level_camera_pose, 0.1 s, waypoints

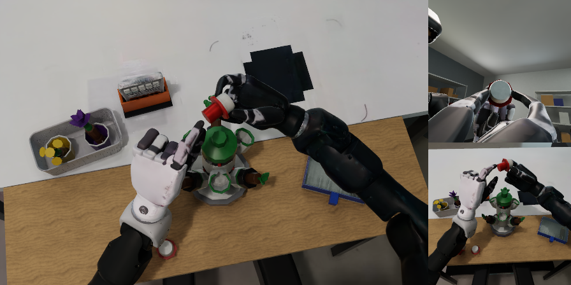R 19 648 302, -57 -66 -48, -59 -8 80, 29, tips 1 93 168, 0 142 179, -12 94 122, -29 102 125, -46 105 121. L -20 655 261, 58 -15 80, -3 -99 -17, 38, tips -3 102 158, -3 164 162, 11 110 106, 31 106 108, 49 108 108. Camera 1005, 0 94 35, 100 0 0
R505662325443434452441492580029t500500500i500500500m500500500r500500500l500500500 L495664315558485580497401483038t500500500i500500500m500500500r500500500l500500500

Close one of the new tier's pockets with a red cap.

R505662325443434452441492580000 L496663317559484579497402483043t500501500i500498500
